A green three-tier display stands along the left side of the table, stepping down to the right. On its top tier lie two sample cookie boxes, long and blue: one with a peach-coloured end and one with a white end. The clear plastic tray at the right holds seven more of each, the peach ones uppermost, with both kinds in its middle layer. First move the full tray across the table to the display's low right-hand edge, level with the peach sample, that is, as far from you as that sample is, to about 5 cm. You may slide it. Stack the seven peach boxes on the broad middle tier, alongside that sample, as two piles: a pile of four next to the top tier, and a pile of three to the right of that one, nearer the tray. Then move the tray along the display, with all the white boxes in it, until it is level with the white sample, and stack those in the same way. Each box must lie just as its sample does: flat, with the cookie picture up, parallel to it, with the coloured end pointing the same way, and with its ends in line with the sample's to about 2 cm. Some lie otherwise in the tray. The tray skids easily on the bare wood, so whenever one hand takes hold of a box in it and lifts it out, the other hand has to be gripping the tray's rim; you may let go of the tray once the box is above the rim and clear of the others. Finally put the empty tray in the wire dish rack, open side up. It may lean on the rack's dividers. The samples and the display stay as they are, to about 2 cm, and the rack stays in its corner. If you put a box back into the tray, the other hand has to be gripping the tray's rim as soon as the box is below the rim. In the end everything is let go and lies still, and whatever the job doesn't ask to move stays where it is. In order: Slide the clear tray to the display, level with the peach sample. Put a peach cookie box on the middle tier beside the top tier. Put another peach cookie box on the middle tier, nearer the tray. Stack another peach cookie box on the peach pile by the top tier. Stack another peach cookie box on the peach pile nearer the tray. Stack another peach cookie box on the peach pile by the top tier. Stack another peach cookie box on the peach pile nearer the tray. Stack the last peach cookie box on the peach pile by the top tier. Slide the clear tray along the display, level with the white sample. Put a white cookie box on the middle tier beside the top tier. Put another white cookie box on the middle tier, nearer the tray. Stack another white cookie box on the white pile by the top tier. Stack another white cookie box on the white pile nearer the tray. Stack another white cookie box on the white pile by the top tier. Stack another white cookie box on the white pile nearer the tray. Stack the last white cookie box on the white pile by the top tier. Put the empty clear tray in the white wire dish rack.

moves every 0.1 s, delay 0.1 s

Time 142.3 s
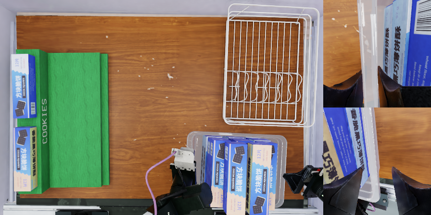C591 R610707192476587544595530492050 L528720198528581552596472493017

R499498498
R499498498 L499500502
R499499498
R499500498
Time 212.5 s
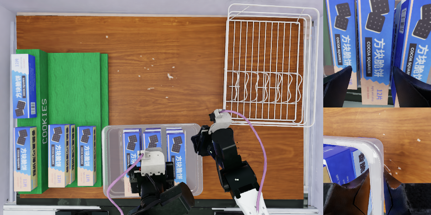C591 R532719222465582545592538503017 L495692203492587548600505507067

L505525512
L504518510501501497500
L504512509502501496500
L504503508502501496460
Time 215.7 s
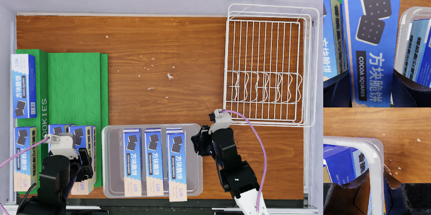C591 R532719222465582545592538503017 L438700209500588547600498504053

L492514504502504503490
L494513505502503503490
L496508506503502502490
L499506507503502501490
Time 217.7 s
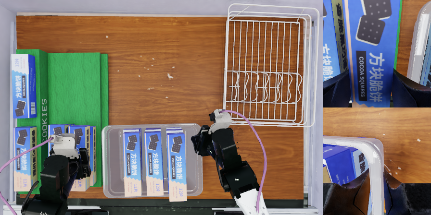C591 R532719222465582545592538503017 L434708209499587549600501500053

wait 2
L501507500499499501490
L501512499499499503490
L500517498499499503490
L500521497499498502490
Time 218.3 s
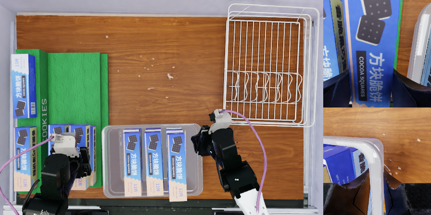C591 R532719222465582545592538503017 L434710209498587549600502501052

L500520496
L500515497
L500509499500499501516
L500505499500499501516
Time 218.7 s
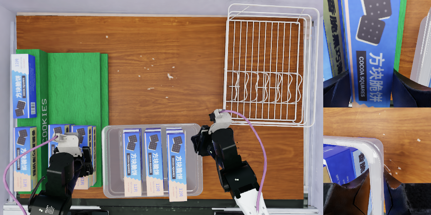C591 R532719222465582545592538503017 L434715208497588548600503501053

L500503499500500501515
L500503497
L499504496
L499504495
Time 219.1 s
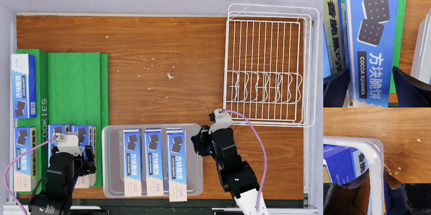C591 R532719222465582545592538503017 L435715209497587549600502501067

L499504495
L499494493
L499483491
L499469490
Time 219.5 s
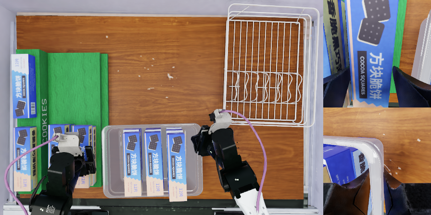C591 R532719222465582545592538503017 L434715208496588547600503501067

L499455492
L506450497
L512453497
L524467493
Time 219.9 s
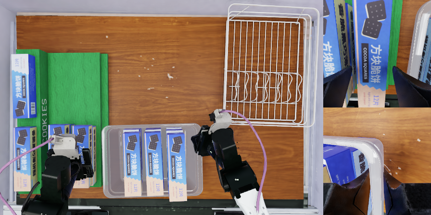C591 R532719222465582545592538503017 L436703209497587550600503500067

L532479491498498500500
L537490489496497500500
L537493490497495500500
L536491492498494500500
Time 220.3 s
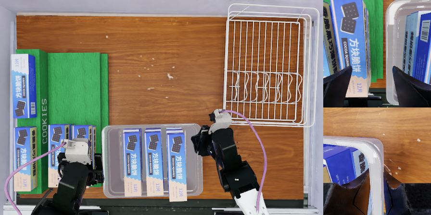C591 R532719222465582545592538503017 L449698206499587549600503497067

L535489494500494500500
L536489495500494500500
L536490495500494500500
L535490495500494500500
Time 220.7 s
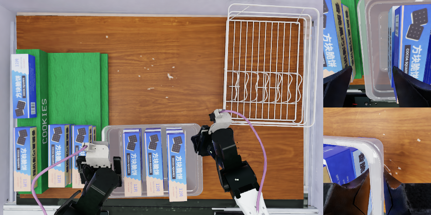C591 R532719222465582545592538503017 L462697205499587549600503497067

L532491495500494500500
L521492496500494500500
L516495498500494501500
L512497499500494501500
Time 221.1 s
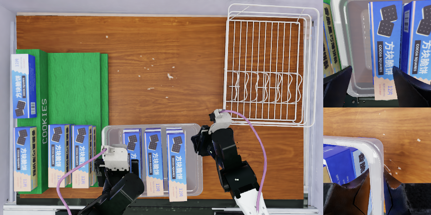C591 R532719222465582545592538503017 L472696203499588548600502499067

L513498500501496501500
L512498500501497501500
L507497501501497501500
L503497502501497501500
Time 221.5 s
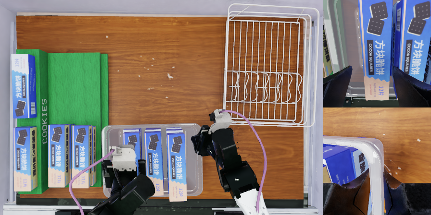C591 R532719222465582545592538503017 L477697202498588548600502501067

L499500502501497501500
L497502501
L497505500
L496508500
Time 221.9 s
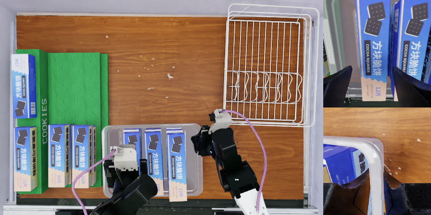C591 R532719222465582545592538503017 L478698203497588548600502502067

L496506500
L497502500
L498498501
L497498501
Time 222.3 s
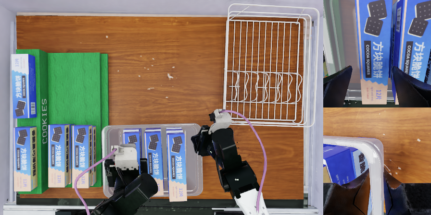C591 R532719222465582545592538503017 L477700202497588548600502502067

L497498500
L496498500
L496498500
L497499499
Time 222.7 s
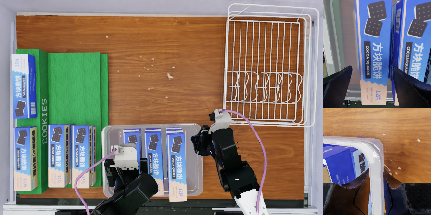C591 R532719222465582545592538503017 L477700203496587548600503503067

L498498499
L498498499
L498498499
L499498499
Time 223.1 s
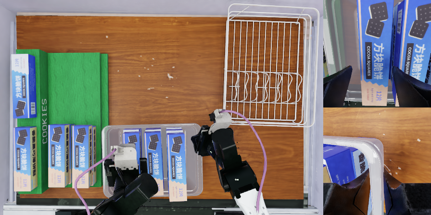C591 R532719222465582545592538503017 L477700203496587549600503503067

L499498499
L499498499
L499499499
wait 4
L502506499
L505512498
L505521498
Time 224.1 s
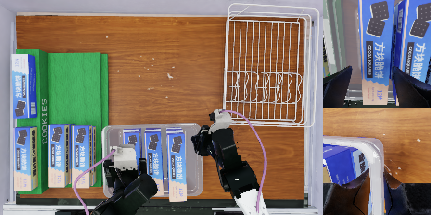C591 R532719222465582545592538503017 L476701202495587548600504503067

L507527500
L506526502
L503526502
L503519503
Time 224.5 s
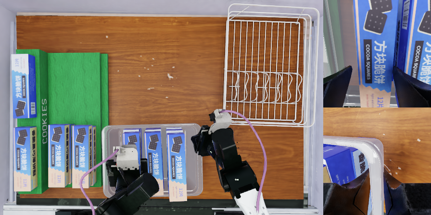C591 R532719222465582545592538503017 L476709200494588547600505503067

L504513504503500498500
L504506504503500498460
L504502504503500498460
L503500504502500498460
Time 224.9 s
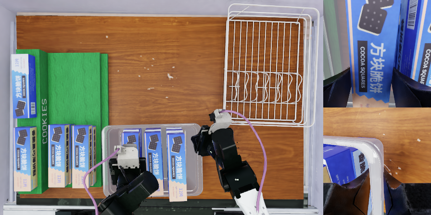C591 R532719222465582545592538503017 L476712200494588547600505503052

L504500504502500498460
L504500504502500498460
L504500504502500498460
L502489502
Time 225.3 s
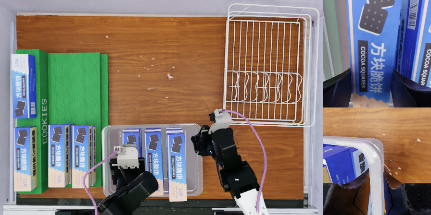C591 R532719222465582545592538503017 L476712200495588548600505503052

L500478500
L492467501501501500490
L483457501501502501490
L471458503500503502490
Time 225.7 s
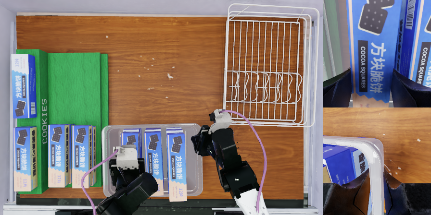C591 R532719222465582545592538503017 L476707201496587549600503502052

L459465502498504505490
L450475501496504506490
L450481500495505506490
L452485499496505505490
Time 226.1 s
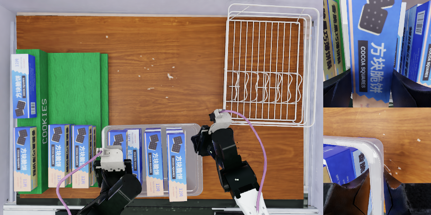C591 R532719222465582545592538503017 L464698203493586550600506503052

L453488499496506504490
L454492498496506503490
L453497497495506502490
L454501496495506501490
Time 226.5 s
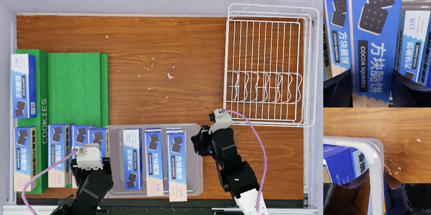C591 R532719222465582545592538503017 L449694205492586551600508504052

L456501496496506500490
L458500497498506498490
L460499500499506497490
L461499502500506496490
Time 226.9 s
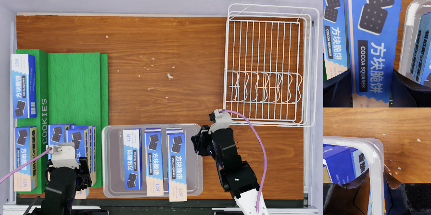C591 R532719222465582545592538503017 L433694204490587548600508505052

L465499504500507496490
L477499504500508496490
L483499504500508496490
L488499505501508495490
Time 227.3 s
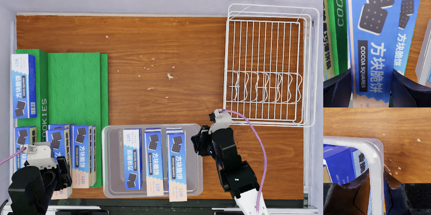C591 R532719222465582545592538503017 L422694204491587548600507506052

L487499505501507495490
L487498506501505496490
L491498506501505496490
L496500507501505496490
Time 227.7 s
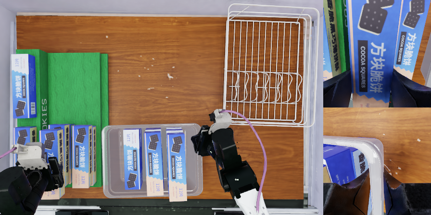C591 R532719222465582545592538503017 L417694204493588548600505505052

L497502507501505496490
L497505507501504496490
L497507507500504496490
L497509506500504496490
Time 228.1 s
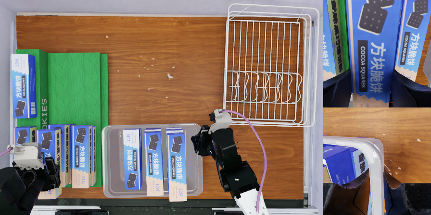C591 R532719222465582545592538503017 L415695204494587548600505504052

L500507506500504497490
L501505506500504497490
L503503506500503497490
L503502506500503496490
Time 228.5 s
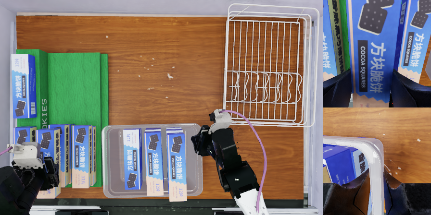C591 R532719222465582545592538503017 L414696204494587548600505503052

L503502506500503496490
L503502506500503496490
L502502505500502497490
L502500504
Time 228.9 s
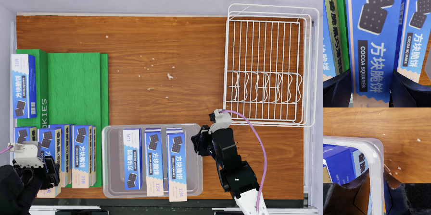C591 R532719222465582545592538503017 L414697205497588548600502501052

L501498503
L500497501
L500497501
L499498501
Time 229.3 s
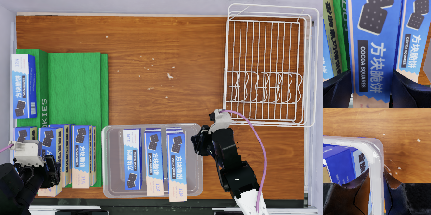C591 R532719222465582545592538503017 L415697205499588548600501500052

L499498501
L499498501
L499498501
L499498501
L499498500
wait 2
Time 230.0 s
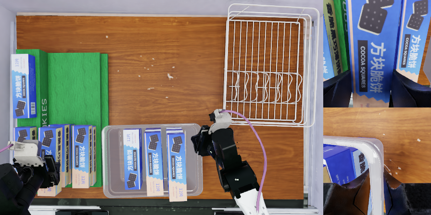C591 R532719222465582545592538503017 L415697206499588548600501500052

hold
L499507499499498500490
L499515499498496501490
L499519499498497501490
L500523497498497500490
L501520496498498500516
L501514497499498500516
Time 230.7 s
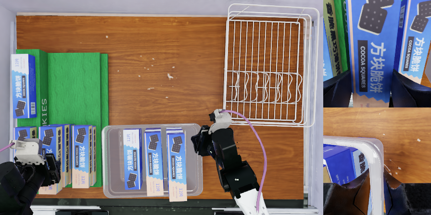C591 R532719222465582545592538503017 L414701206498588548600502502052

L501508498499498500516
L501508496
L502509493497498500500
L502509493497499500500
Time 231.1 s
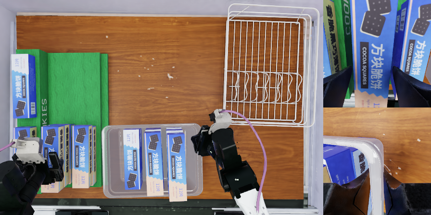C591 R532719222465582545592538503017 L414701207497587549600502503067

L502508493497499500500
L503495492
L503480491
L503465492
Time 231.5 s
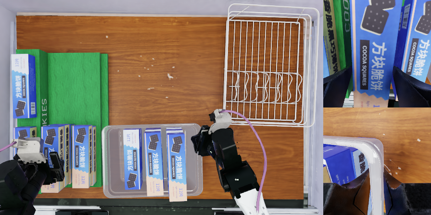C591 R532719222465582545592538503017 L414702205496588547600502504067

L503452493
L515455496
L528467495499501499500
L541485492496501498500
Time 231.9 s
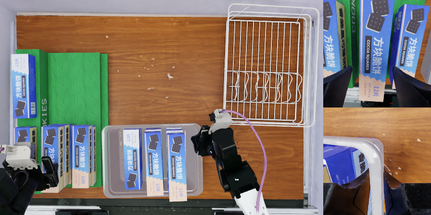C591 R532719222465582545592538503017 L417688207496585552600503503067

L545493490496499498500
L543495490497497499500
L542493492499496500500
L540492493501495500500
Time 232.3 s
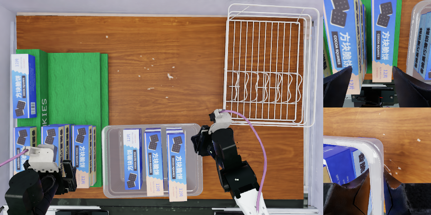C591 R532719222465582545592538503017 L432687204500587549600501498067

L540491494501494501500
L539492495501493501500
L539493496501493501500
L538495497500493501500
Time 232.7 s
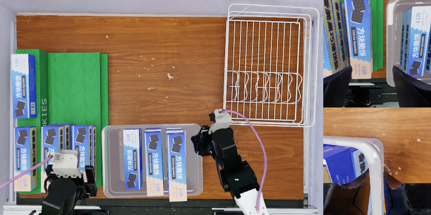C591 R532719222465582545592538503017 L447685202500586551600501498067

L538495497500493501500
L538495497501494502500
L539495497501494502500
L538495496501494502500
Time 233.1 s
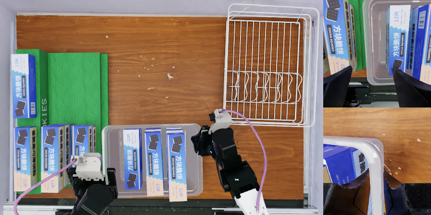C591 R532719222465582545592538503017 L462685200500586552600501499067

L538495497501494502500
L537495497501495503500
L537496496501495503500
L537496496501496503500
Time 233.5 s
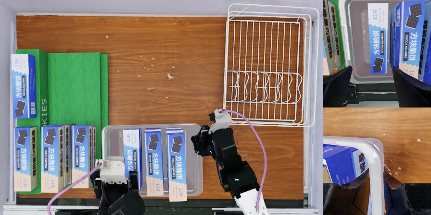C591 R532719222465582545592538503017 L476684199500585553600500500067

L537497496502496503500
L537497496502496503500
L537497496502496504500
L537498496502496504500
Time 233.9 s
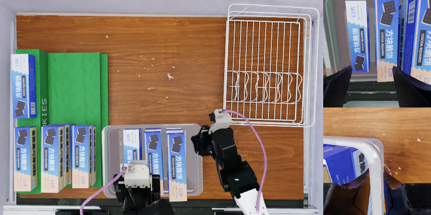C591 R532719222465582545592538503017 L491683197501584554600499500067

L536498496502496505500
L535500496502496505500
L531500497502497506500
L519501498502497506500
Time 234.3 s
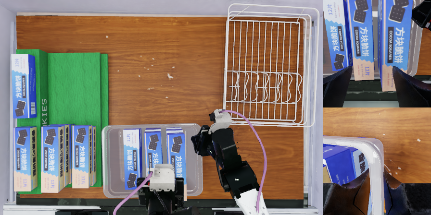C591 R532719222465582545592538503017 L506683196501584555600497502067

L513502499502497507500
L508502499502497507500
L510501500502498506500
L508504499501499506500
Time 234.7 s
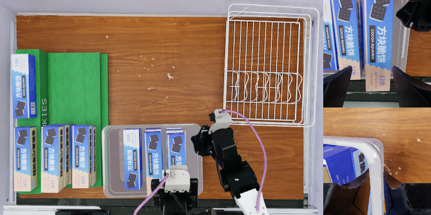C591 R532719222465582545592538503017 L513683196500583556600497503067

L503505499501499507500
L498506500501499507500
L495507501501499506500
L494509501502500506500
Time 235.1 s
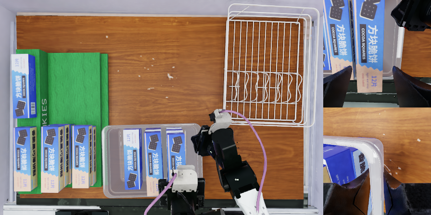C591 R532719222465582545592538503017 L516685196499583555600498504067

L494511502502500506500
L495512502502500505500
L496505503502500503500
L496500503503500502500
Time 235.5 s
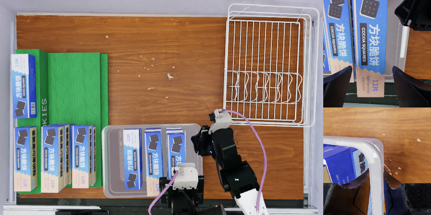C591 R532719222465582545592538503017 L516690196496584554600502504067

L495496502503500502500
L494496502503500502500
L493495501503500503500
L493495501503500503500
